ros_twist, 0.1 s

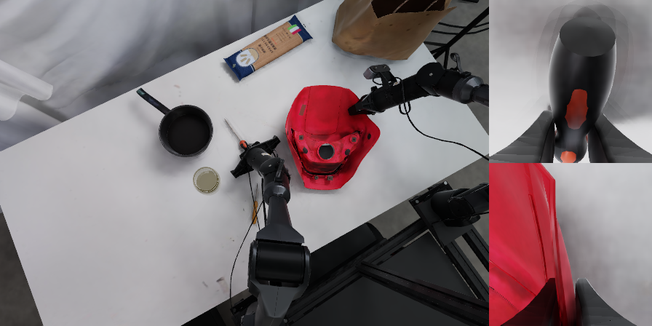R 356 -222 71, 25 46 -85, -8 -86 -50, 8. L 412 102 17, 55 2 -84, -17 98 -9, 19. Camera 233 214 896, 17 -9 -98, -49 -87 0

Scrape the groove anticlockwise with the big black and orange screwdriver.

right_twist: {linear: {x: 0.000, y: 0.000, z: 0.000}, angular: {x: 0.00, y: 0.00, z: 0.00}}
right_gripper: {position: 0.000}
left_twist: {linear: {x: -0.018, y: 0.033, z: 0.129}, angular: {x: 0.01, y: -0.01, z: -0.12}}
left_gripper: {position: 0.000}
